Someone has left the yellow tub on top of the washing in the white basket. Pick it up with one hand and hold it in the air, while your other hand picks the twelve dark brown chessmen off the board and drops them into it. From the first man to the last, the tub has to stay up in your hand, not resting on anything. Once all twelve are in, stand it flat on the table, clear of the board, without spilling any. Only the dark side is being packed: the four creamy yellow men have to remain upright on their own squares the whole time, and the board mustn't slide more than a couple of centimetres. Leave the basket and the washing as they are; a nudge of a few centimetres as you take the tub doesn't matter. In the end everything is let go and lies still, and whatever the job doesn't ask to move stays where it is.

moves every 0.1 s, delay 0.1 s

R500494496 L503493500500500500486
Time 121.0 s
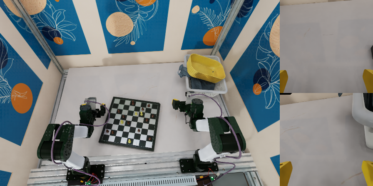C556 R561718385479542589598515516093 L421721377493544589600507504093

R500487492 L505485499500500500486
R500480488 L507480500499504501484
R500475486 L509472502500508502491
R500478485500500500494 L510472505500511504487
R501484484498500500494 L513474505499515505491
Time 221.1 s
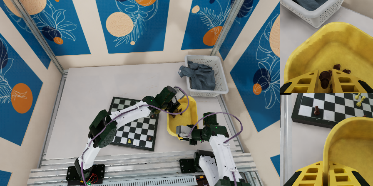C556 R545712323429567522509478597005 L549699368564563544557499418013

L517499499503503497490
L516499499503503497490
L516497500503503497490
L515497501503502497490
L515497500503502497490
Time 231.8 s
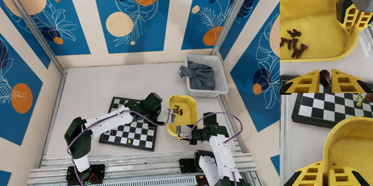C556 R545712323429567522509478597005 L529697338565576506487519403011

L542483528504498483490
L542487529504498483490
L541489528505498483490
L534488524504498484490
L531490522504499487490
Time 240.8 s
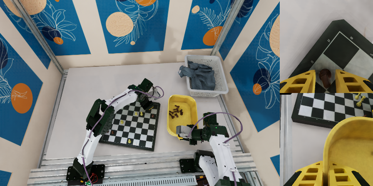C556 R545712323429567522509478597005 L509728380535592518548499412022

L501499500500500500479
L500500500500500500488
L500501499500500500488
L500501499499500500488
L500481499503500497490
L500461500506500494490
L503441499508499491490
L506420498509498487490
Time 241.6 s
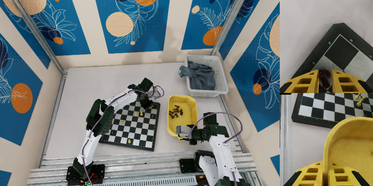C556 R545712323429567522509478597005 L510726380536591520548500412013

L505429497508498489490
L512428494507498488490
L519429490505497487490
L534433483504497485490
L546432477505497484490
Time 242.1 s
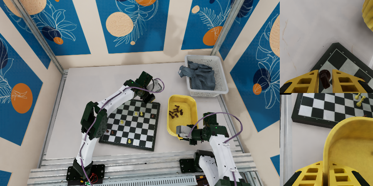C556 R545712323429567522509478597005 L514707382544585529549504413013

L550444475505497484490
L547457478505496485490
L541470484504494487490
L541477491505493487490
L544482495506493486490
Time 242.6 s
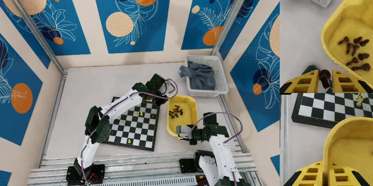C556 R545712323429567522509478597005 L532696373555577532549501413013

L538489498505494487490
L536501498504495489490
L533505499503495491490
L530505500503495492490
L528506499502496493490
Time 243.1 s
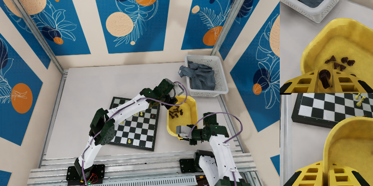C556 R545712323429567522509478597005 L545696370560571537551501414013

L525502500502496493490
L522497501503496493490
L519494502503497493490
L517494502503497493490
L516495502502497494490
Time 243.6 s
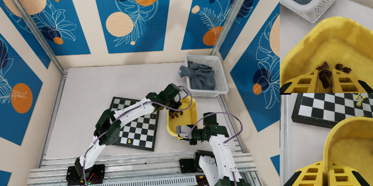C556 R545712323429567522509478597005 L551702368560571538552501415013

L515496502502497494490
L516497501502498494490
L515497500502498494490
L513495501502498494490
L511493502501498495490
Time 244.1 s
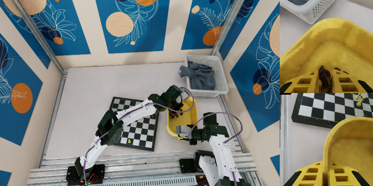C556 R545712323429567522509478597005 L553704368560570539553502415013

L510492503501498495490
L509492502501498495490
L507494501501498496490
L506495501501498496490
L506495501501498496490
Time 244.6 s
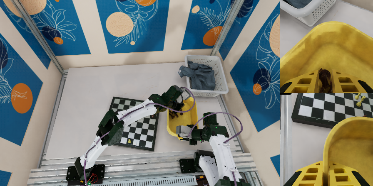C556 R545712323429567522509478597005 L554703368561569539553501415013

L505496501501499497490
L503498501
hold
hold
hold
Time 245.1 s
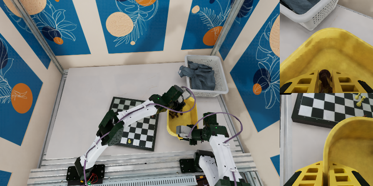C556 R545712323429567522509478597005 L556701368563566541554501416013

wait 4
L491496499500500500518
L483492498500500500518
L473488497500500500515
L465474496
R500499502 L461459498502500497500
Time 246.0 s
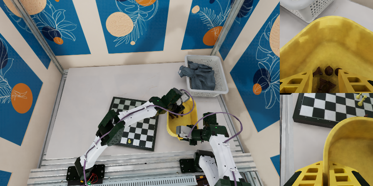C556 R545712323429567521509480598005 L553707366561569539554500416029

R500499502 L457457501502500497500
L457462502502500496500
L458468499502502496500
L460473496502503496500
L462475495503504496500
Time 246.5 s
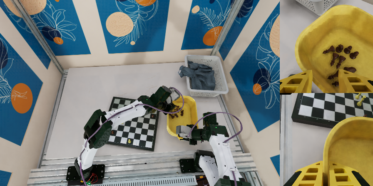C556 R545712323429567521509479597005 L538701366559570541557500418029

L463479495500501499500
L464482495497497502500
L464493495493493507500
L458509492489490512500
L459521492486487515500
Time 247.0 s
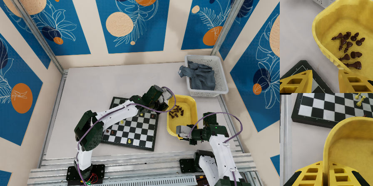C556 R545712323429567522509478597005 L529701365556573540559499420029

L462523494487486515500
L468523495488487513500
L475517498491490510500
L480517499491491509500
L483516500492492509500
